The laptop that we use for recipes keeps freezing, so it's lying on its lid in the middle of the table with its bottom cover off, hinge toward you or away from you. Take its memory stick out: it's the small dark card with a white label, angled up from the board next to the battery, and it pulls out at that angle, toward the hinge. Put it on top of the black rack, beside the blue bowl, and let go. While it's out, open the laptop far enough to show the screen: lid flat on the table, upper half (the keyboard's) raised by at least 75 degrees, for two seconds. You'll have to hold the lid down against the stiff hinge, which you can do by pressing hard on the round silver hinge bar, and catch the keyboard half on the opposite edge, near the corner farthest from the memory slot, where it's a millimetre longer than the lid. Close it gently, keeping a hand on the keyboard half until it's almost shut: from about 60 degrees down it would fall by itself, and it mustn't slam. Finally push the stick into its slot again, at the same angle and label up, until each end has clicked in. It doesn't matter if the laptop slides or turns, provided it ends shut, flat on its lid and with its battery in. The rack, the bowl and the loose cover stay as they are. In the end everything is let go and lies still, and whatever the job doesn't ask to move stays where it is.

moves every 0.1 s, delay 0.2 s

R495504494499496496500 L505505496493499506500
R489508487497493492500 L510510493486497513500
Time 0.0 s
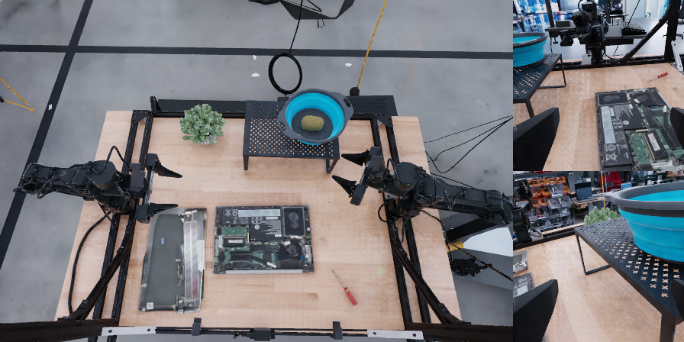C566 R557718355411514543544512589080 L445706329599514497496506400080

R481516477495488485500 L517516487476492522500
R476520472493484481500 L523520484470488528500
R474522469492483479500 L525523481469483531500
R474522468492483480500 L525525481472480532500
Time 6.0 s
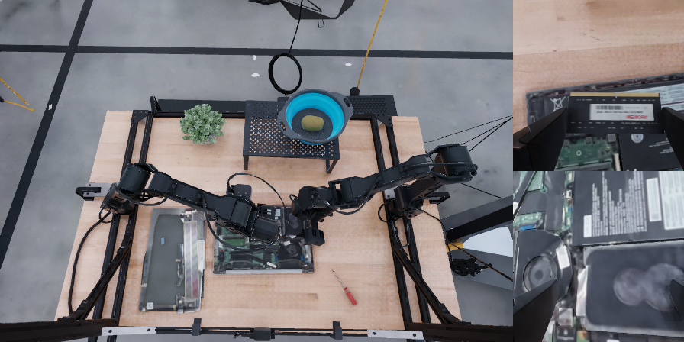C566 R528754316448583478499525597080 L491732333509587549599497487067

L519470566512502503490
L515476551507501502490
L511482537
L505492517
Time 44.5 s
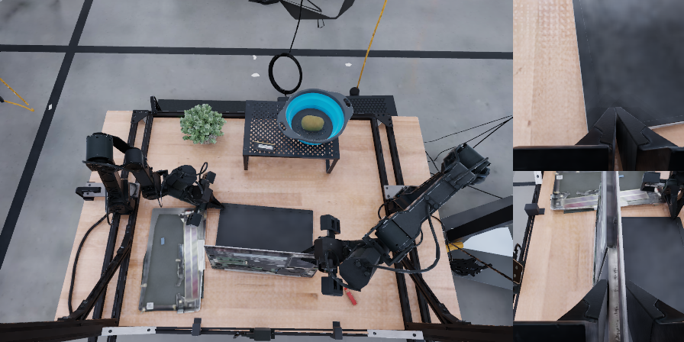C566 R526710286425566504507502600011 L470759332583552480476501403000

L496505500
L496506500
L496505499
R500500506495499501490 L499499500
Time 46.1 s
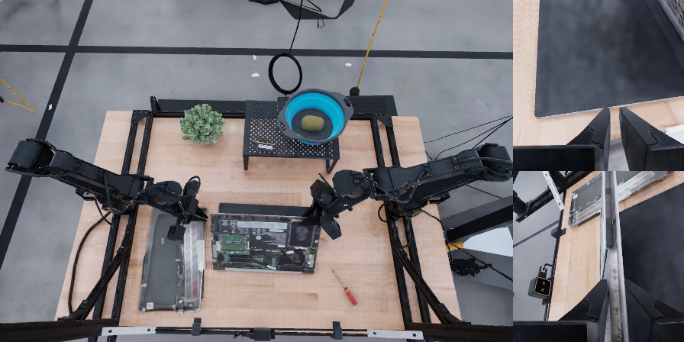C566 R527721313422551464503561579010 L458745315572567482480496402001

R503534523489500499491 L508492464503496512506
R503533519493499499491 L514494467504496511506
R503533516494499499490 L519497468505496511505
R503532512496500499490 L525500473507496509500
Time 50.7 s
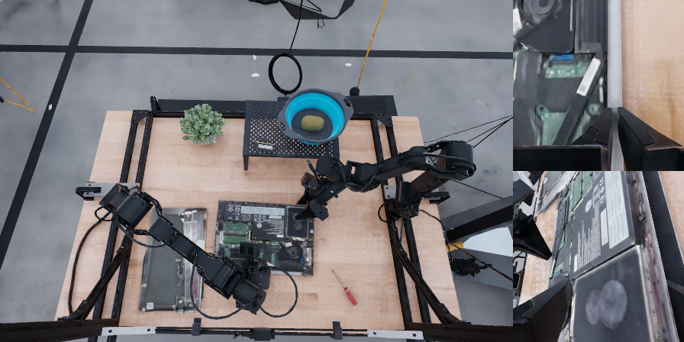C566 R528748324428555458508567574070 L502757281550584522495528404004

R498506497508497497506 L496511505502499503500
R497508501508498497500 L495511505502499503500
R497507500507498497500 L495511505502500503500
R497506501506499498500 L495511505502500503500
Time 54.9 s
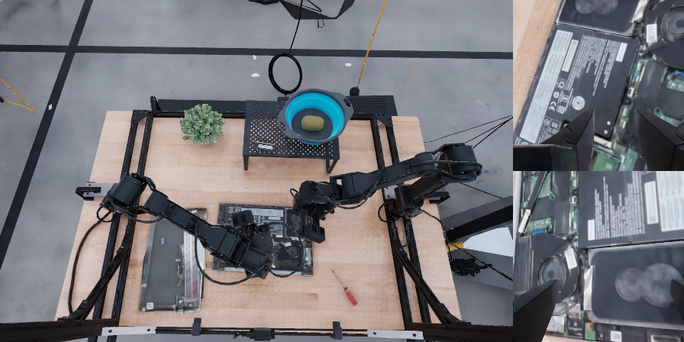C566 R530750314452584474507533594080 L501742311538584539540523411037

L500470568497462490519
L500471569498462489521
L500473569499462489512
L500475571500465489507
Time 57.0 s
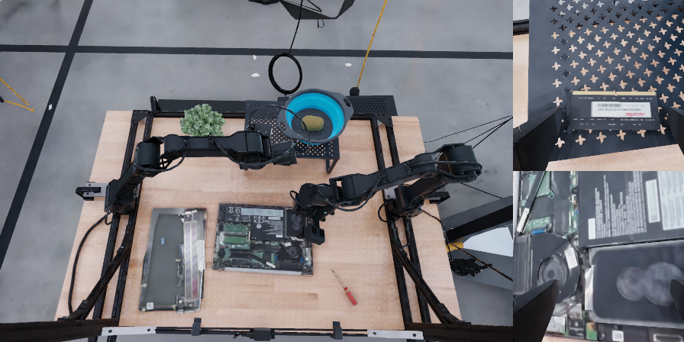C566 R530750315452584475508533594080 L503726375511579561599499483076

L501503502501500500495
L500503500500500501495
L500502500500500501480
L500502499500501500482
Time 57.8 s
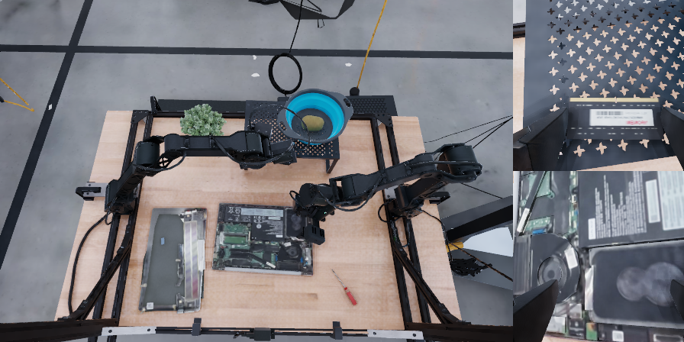C566 R530750315452584475508533594080 L503726376512578562598499483067

L499496495
L498492493
L498488491
L498483489
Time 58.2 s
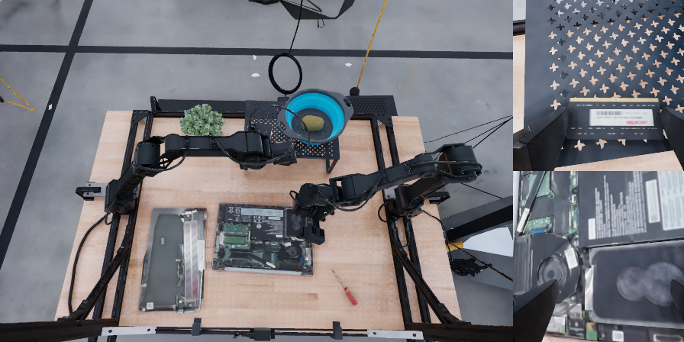C566 R530750315452584475508533594080 L503726374511579560598500482067

L497480488
L498487493
L500495497
hold
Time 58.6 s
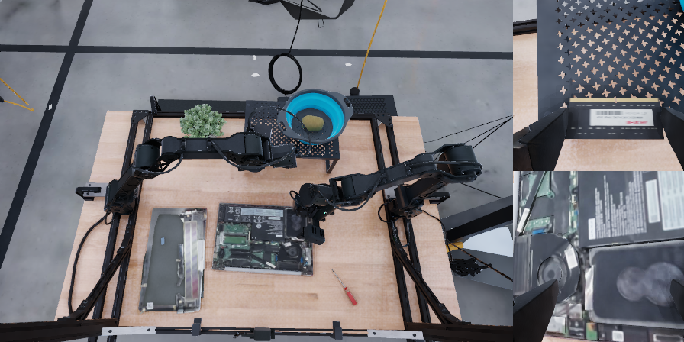C566 R530750315452584475508533594080 L502720370511579560598499482067

hold
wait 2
R499503500500499500500 L497503488
R498507500 L494506476
R498508500 L489516457495500500490
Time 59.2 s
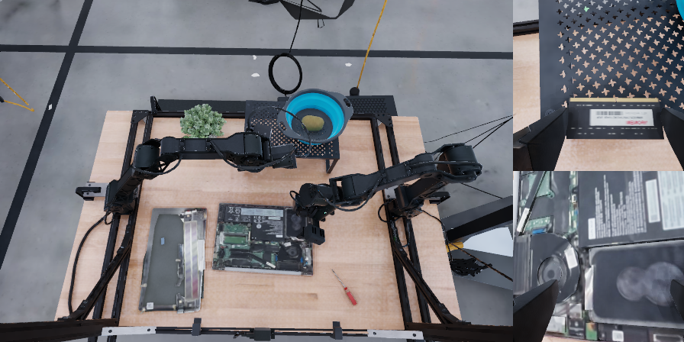C566 R530751315452584475508533594080 L502720369511579561598499483067

R500507500 L486523447490500498490
R501505500 L484530442488499499490
R502505500 L484531443488498500490
R503505501 L483530443488497501490
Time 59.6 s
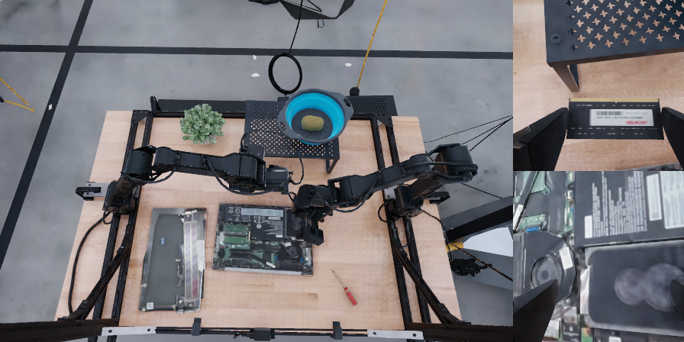C566 R529753315452584475507533594080 L496728349512584553598496483067

R505507501 L481528442489497502490
R506508501 L480527442490496504490
R508510501 L479526442491495505490
R510512502 L478526443494496505490
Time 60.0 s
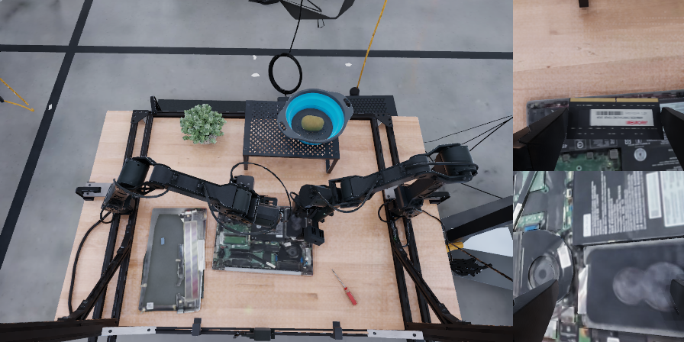C566 R529754315450582474506533594080 L489739327508591541599496489067

R510513502 L478527444496496504490
R508510502 L484527462498498502490
R506507501 L492526480
R505505501 L498515495
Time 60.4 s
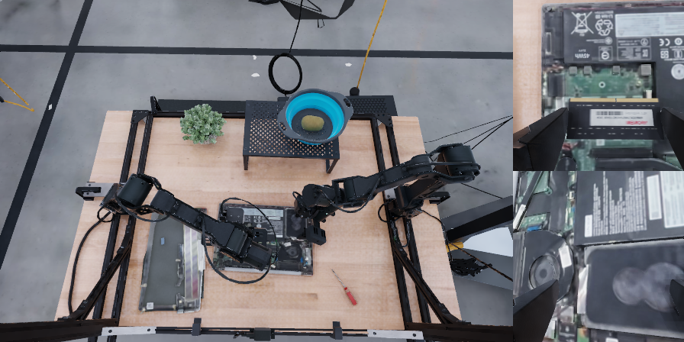C566 R530754315447580474504534594079 L480750306501594535600501495067

R506506501 L499505498
R505506500
R505506501
R505507501
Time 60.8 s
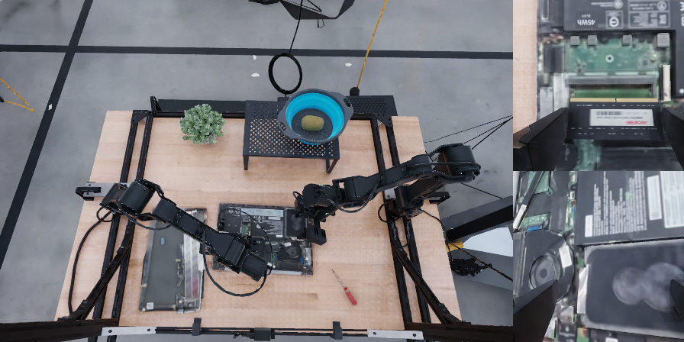C566 R530754315447580473504534594079 L480754304501594535600501494067

R506506501
R506506501
R505506501
R505507501 L499502501499500501490
R506507501 L499506503498500501490
R506506501 L500506503
R505506501 L501505503
R505506501 L500503502
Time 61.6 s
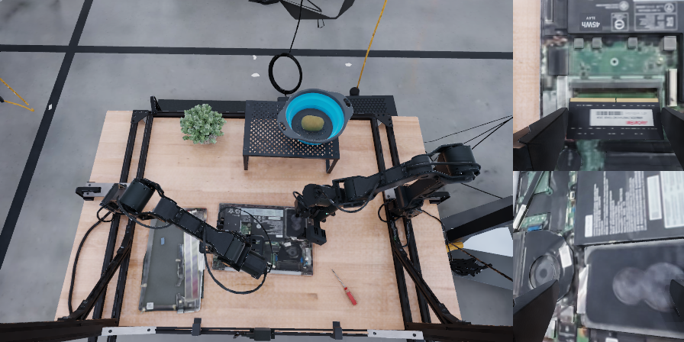C566 R530754315447580474504534594079 L480755306500594534600501495067

R506506501 L499503503
R505506501 L500502502
R505506501
R506506501
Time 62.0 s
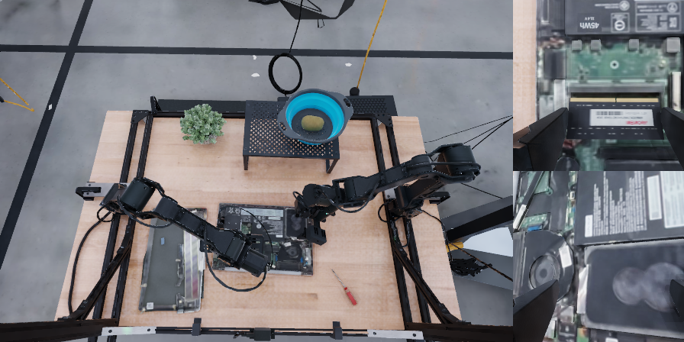C566 R530754315447580474504534594079 L480756306500594534600502495067

R506506501
R505506501
R505507501
R505506501
R505506501
R506507501
R505506501
R506506501
R505506501 L500500501
R505506501 L500501502
R506506501 L500501503
R505506501 L500501504
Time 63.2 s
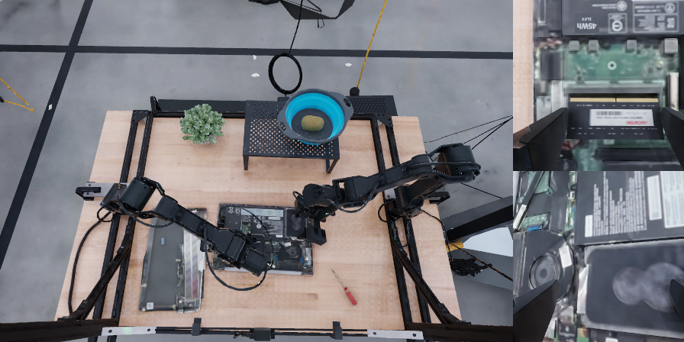C566 R530754315447580473504534594079 L480756307501594534600501494067

R505506500 L500502504
R506506500 L500502504
R505506501 L500502505
R505506501 L499502505
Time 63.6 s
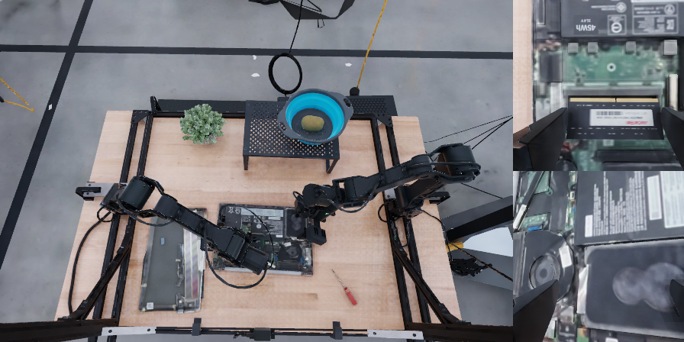C566 R530754315447580474504533594079 L480756307501595532600501494067

R505506501 L500502505
R505506501 L499502505
R506506501 L500502504
R506506500 L500502503
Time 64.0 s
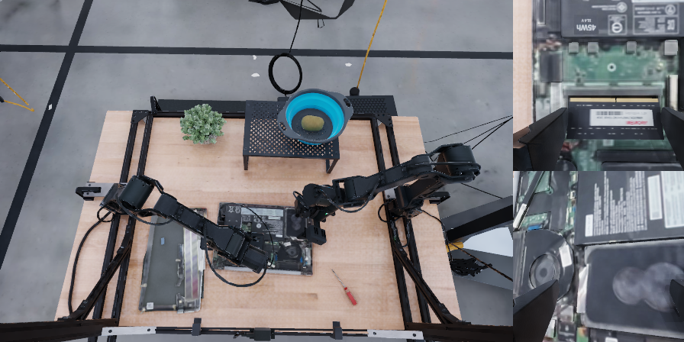C566 R530754315447580474504533594079 L480756307501595532600501494067

R505506500 L500502503
R506507501500500497500 L500502503
R505506501 L500502503
R506506500 L499502503
R506506500 L500502503
R506506501 L500502503
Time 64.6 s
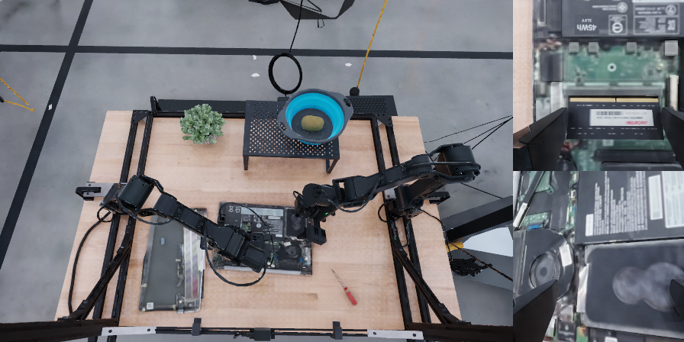C566 R530754315447580474504533594079 L480756308501595532600501494067

R507508501 L499501504
R509511501 L498502504
R511512501 L498502504
R512513501500500497500 L498502504
R511511501500500496500 L498503505
R510511502500500496500 L499503505
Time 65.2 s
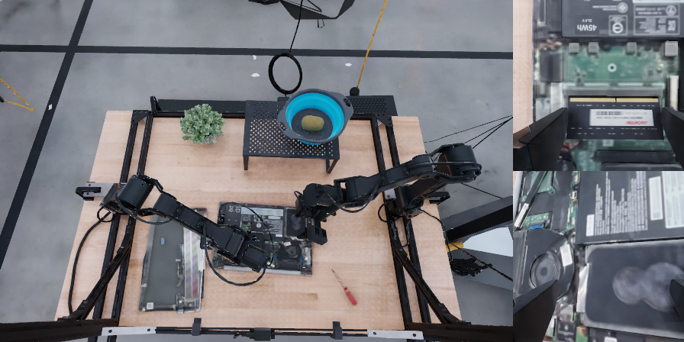C566 R530754315444579473502533594079 L480756308501595532600501494067

R509510501500500496500 L499503506
R509510501500500495500 L499502505
R509510501500500495500 L499503505
R509510501500501496500 L499503506
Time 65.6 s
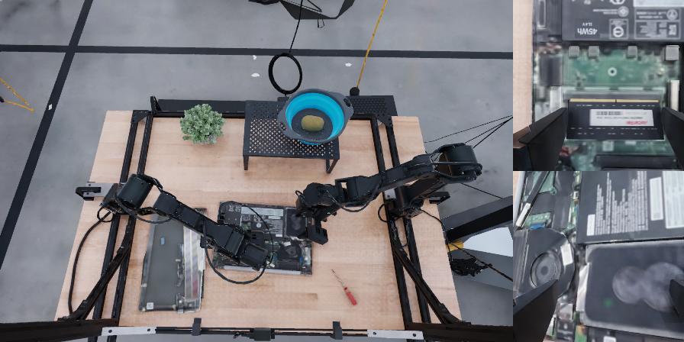C566 R530754315444578473502534594079 L480757309502595532600500494067

R509510501500501496500 L500502504
R509510501500501496500 L499502504
R509509501500501495500 L500502504
R509510500500500495500 L499502504
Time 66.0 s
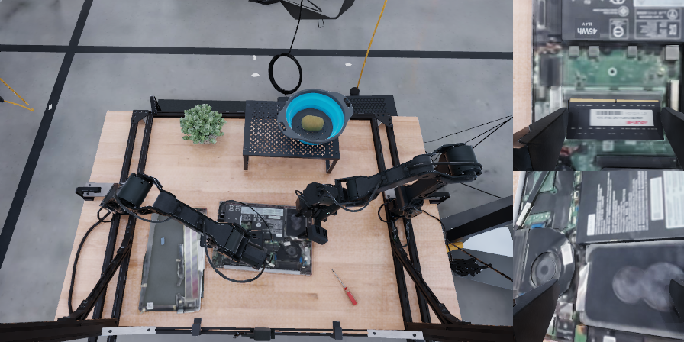C566 R530754315444578473502534594079 L480757309502595532600500494067

R509510501500500496500 L500502504
R509510501500501496500 L499502504
R509510501500501496500 L499503504
R509510500500500495500 L499503504
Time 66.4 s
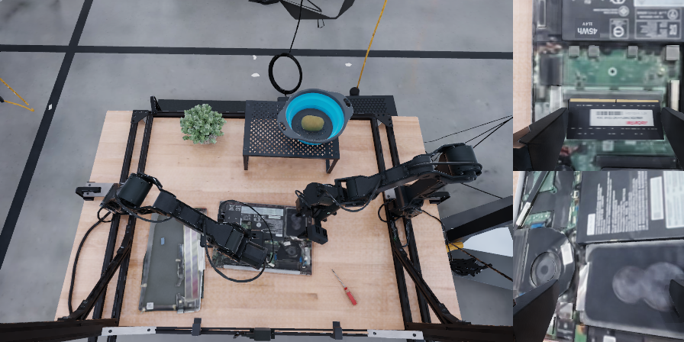C566 R530754315444578473502534594079 L480757309501595532600500494067

R509510501500500495500 L500503503
R509510501500500495500 L499502504
R509510501500501496500 L499502504
R509510500501501496500 L499502505501500500490
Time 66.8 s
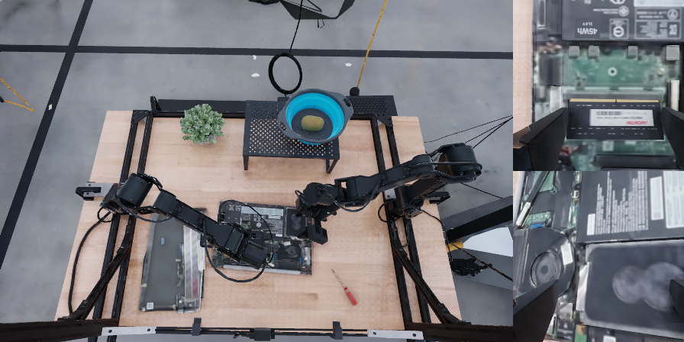C566 R530754315444579473502534594079 L480757309502595532600500494067

R509510500501500496500 L498502505501501500490
R509510501500500495500 L498502505
R509510501500501496500 L498502505
R509510501500501496500 L499502504
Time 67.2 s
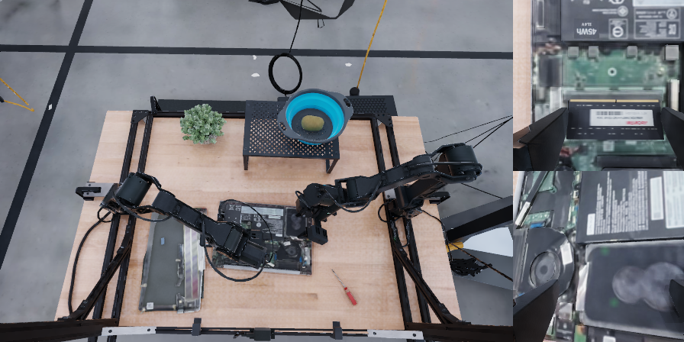C566 R530754315444579473502533594079 L480757310503595532600500492067

R509510501500500495500 L499503504
R509510501500500495500 L499502504
R509510500500500496500 L499502504
R509510500500501496500 L499503504
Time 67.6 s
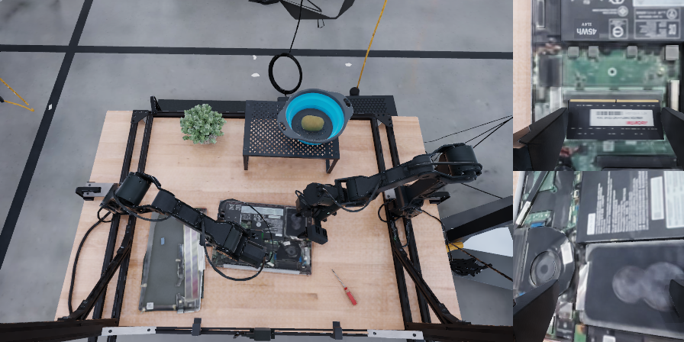C566 R530754315444579473502533594079 L480757310503595532600500492067

R509510501500501496500 L499502504
R509510501500500495500 L499502504
R509510500500500495500 L499502504
R508510501500501496500 L499502504
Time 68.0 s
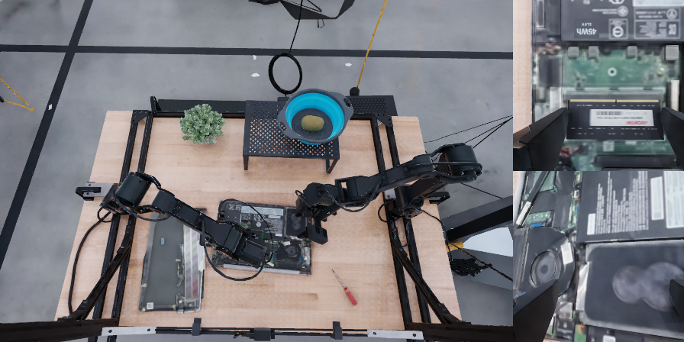C566 R530754315444578473502534594079 L480757310503595532600500492067

R509510501500500496500 L499502504
R510510501500500495500 L499502503
R509509500500501496500 L499502504
R509510501500501496500 L499502504
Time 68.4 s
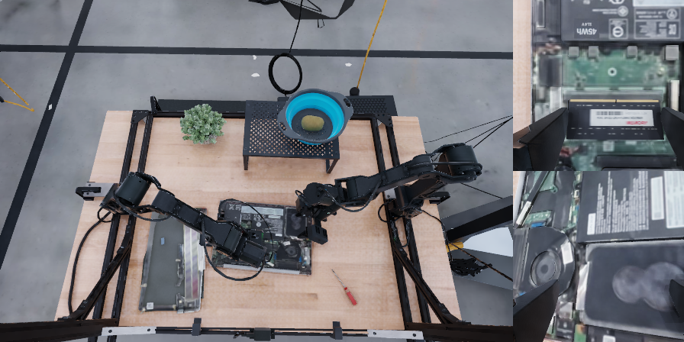C566 R530754315444579473502534594079 L480757310503595532600500492067

R509510501500500495500 L499502503
R509510500500500495500 L500502503
R509510500500500496500 L499502503
R509510501500501496500 L499502504
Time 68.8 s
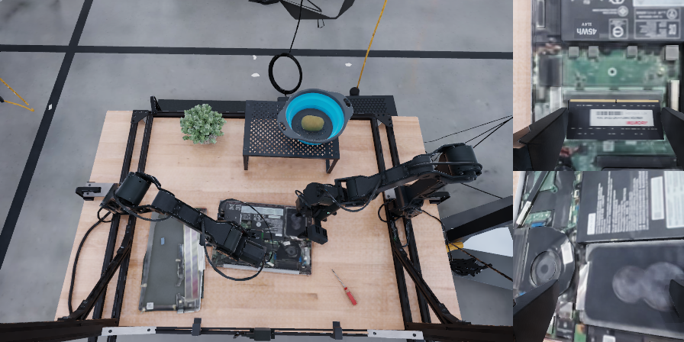C566 R530754315444579473502534594079 L480757310503595532600500492067

R509510500500501496500 L499502503
R509510501500500496500 L498503504
R509510501500500495500 L499502504
R509510500500500495500 L499502503
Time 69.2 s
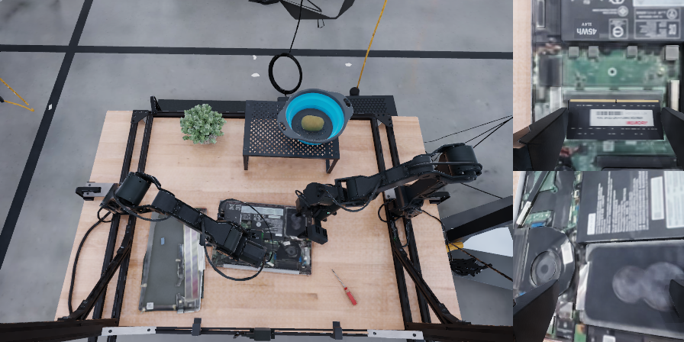C566 R530754315444578473502534594079 L480757310503595532600500492067

R509510500500501496500 L499502503
R509510501500501496500 L499502504
R509510501500500495500 L499502503
R509510500500500495500 L499502503
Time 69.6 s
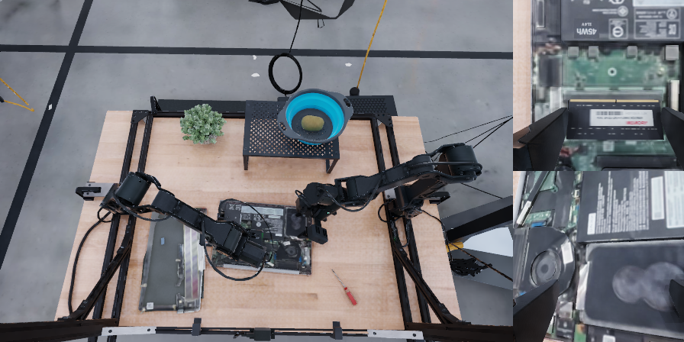C566 R530754315444578473502534594079 L480757310503595532600500492067

R509510501500501496500 L499502503
R510511501500501496500 L499502503
R510510501500500495500 L500502504
R510511500500500495500 L499502503
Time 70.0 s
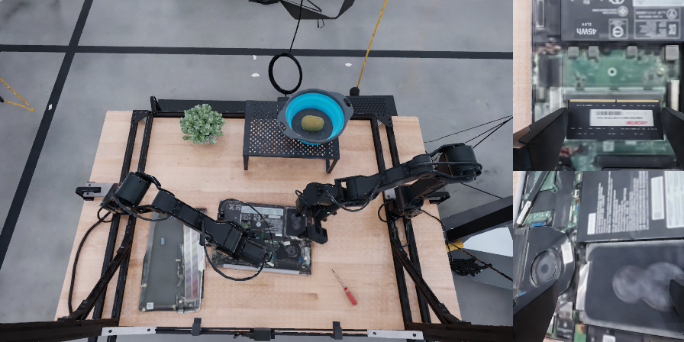C566 R530754315444578473502534594079 L480757310503595532600500492067

R509510500500500496500 L499502504
R509510501500501496500 L499502504
R509510501500501495500 L499502503
R509510500500500495500 L499502504
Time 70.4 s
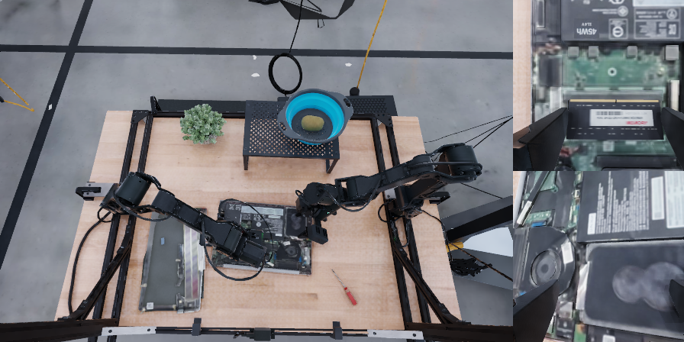C566 R530754315444578473502534594079 L480757310503595532600500492067

R505506500500500496500 L500501501501500500514
R502502499500501496500 L501500499501500500506
R499499499500501496500 L501499499501500500508
R497496498500500497500 L501497498
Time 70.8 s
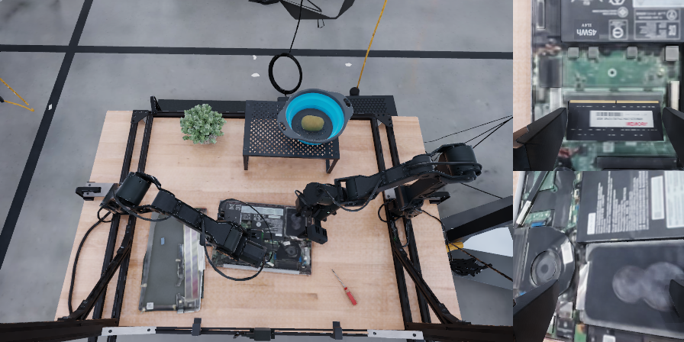C566 R530754315446580473503534594079 L480757311502594533600500492075

R495494498 L500494501500500500505
R494491498 L500490503
R501486498 L500480505
R507479499 L500472506
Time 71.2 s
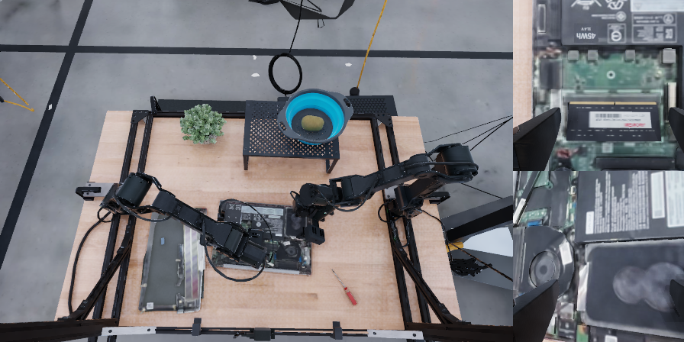C566 R529754315451583474506533594080 L480755311502594533600500492079

R511470499 L500466505
R513465499 L499466504
R510469499 L500473502
R508476500 L500481501
